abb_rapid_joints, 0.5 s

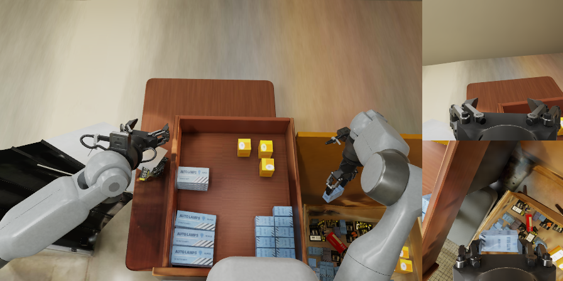R joints 63 69 -159 73 103 -39 -61, 444 -384 91, -32 8 -95, 49 -84 -23, 60. L joints 101 23 -90 -124 -140 30 -52, 530 210 391, 81 -14 -57, -15 -99 2, 89. Camera 44 30 1249, 45 1 -89, 3 -100 0
T_ROB_R: MoveAbsJ [63.1,69.0,-158.6,72.6,102.7,-39.5,-61.4], vmax, fine, tool0;
T_ROB_R: g_MoveTo 60.5;
T_ROB_L: MoveAbsJ [100.7,23.0,-90.0,-123.7,-140.1,30.1,-51.9], vmax, fine, tool0;
T_ROB_L: g_MoveTo 89.4;

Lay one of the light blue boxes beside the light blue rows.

T_ROB_R: MoveAbsJ [64.6,71.8,-158.8,71.0,98.3,-38.1,-68.1], vmax, fine, tool0;
T_ROB_R: g_MoveTo 55.0;
